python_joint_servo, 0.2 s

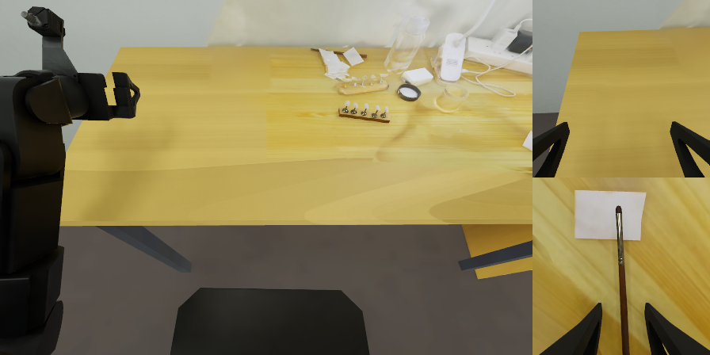R joints -59 71 63 -41 -45 76 33, 493 -613 13, 19 20 -96, 74 -67 1, 41. L joints 13 -27 1 119 24 11 -75, 563 310 95, 82 0 -58, 0 -100 0, 99. Torso joints 140. Base. Camera 221 24 386, 51 0 -86, 1 -100 1
right.servo_j([-1.036, 1.244, 1.097, -0.722, -0.794, 1.331, 0.581])
right.gripper.move(0.041)
left.servo_j([0.221, -0.465, 0.024, 2.076, 0.423, 0.194, -1.301])
left.gripper.move(0.099)
torso.move(0.140)
base.move(0.000, 0.000, 0.000)

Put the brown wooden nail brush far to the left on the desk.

right.servo_j([-1.036, 1.244, 1.097, -0.722, -0.793, 1.333, 0.582])
right.gripper.move(0.030)
base.move(0.000, 0.000, -0.001)
